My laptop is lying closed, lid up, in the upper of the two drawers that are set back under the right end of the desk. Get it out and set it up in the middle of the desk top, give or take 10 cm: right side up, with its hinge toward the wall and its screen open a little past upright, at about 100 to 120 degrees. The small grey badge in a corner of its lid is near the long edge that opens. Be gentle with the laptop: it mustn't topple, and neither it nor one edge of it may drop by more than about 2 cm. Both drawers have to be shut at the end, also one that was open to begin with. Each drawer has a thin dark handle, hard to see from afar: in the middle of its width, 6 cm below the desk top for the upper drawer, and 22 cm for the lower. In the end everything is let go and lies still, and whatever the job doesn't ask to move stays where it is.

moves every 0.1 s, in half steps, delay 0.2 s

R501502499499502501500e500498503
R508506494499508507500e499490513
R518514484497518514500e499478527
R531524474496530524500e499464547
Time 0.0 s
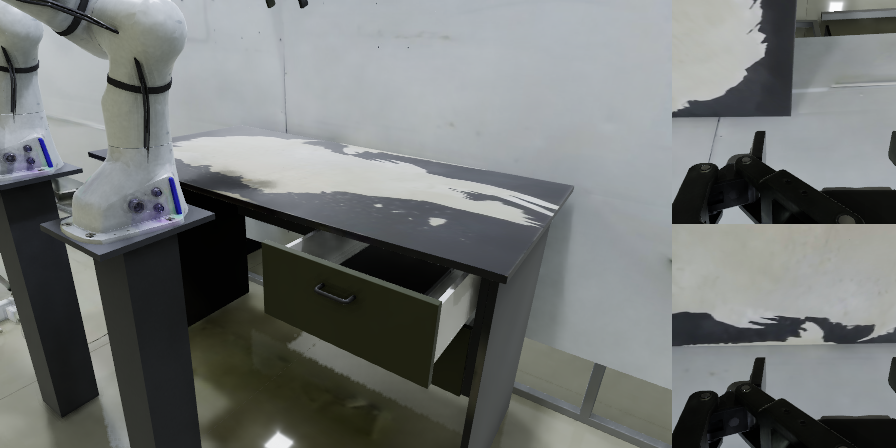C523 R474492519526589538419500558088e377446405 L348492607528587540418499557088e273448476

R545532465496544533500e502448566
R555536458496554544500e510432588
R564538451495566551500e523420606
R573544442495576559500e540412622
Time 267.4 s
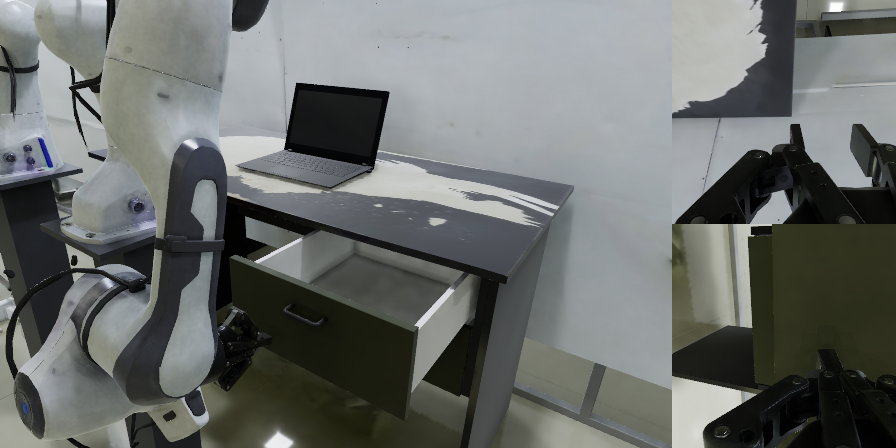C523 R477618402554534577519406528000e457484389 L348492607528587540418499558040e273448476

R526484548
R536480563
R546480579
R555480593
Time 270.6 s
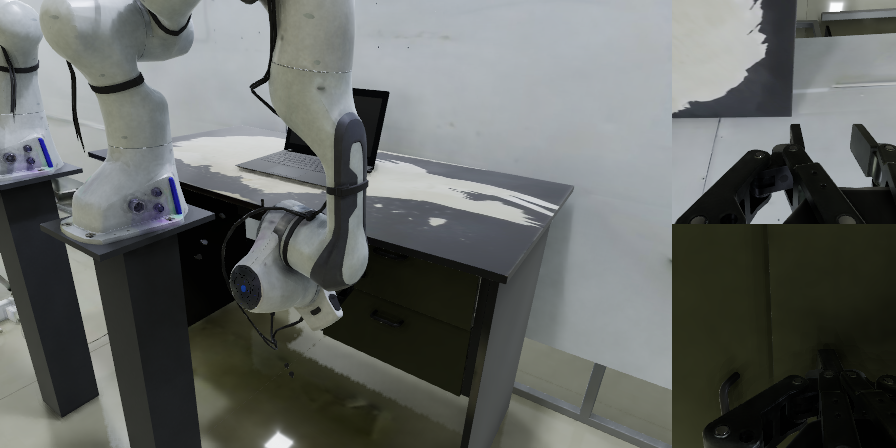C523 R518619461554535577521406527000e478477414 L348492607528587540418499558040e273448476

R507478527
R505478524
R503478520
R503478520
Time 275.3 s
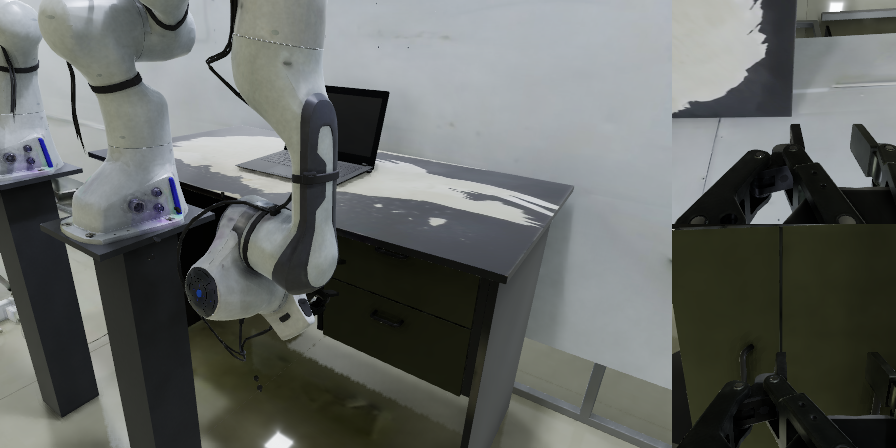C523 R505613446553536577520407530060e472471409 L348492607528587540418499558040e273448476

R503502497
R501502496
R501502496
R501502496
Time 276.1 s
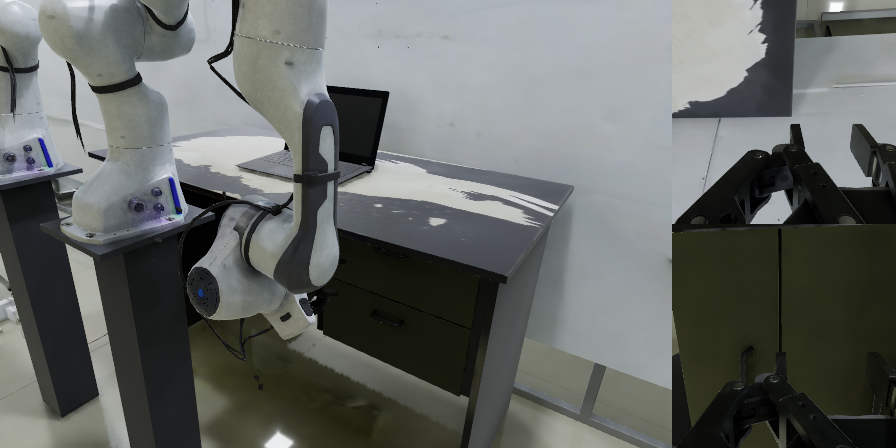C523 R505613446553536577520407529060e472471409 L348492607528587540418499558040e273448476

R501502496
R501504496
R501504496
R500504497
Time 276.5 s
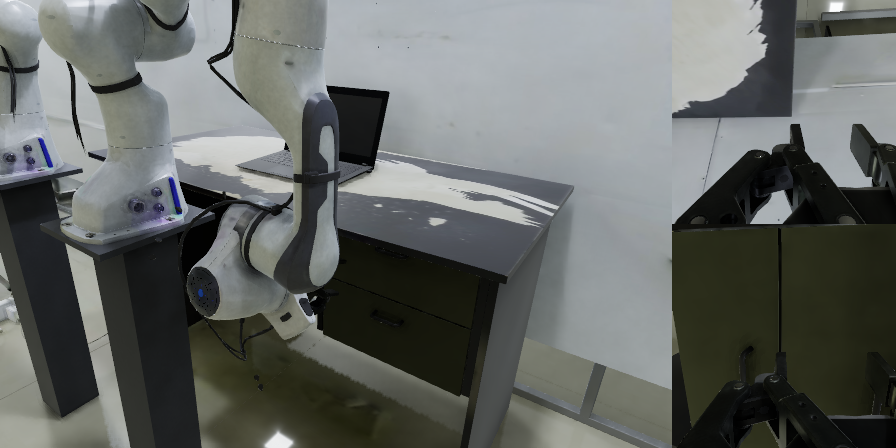C523 R505613446553536577520407530060e472471409 L348492607528587540418499558040e273448476

hold
hold
hold
hold
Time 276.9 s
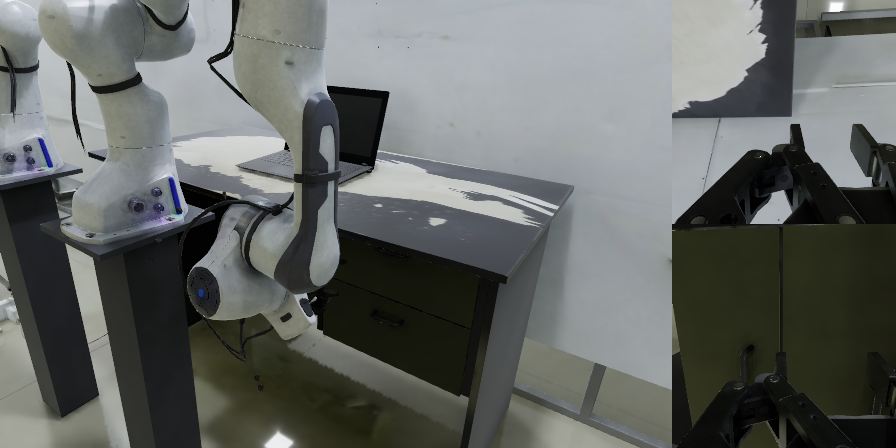C523 R505613446553536577520407530060e472471409 L348492607528587540418499558040e273448476

done
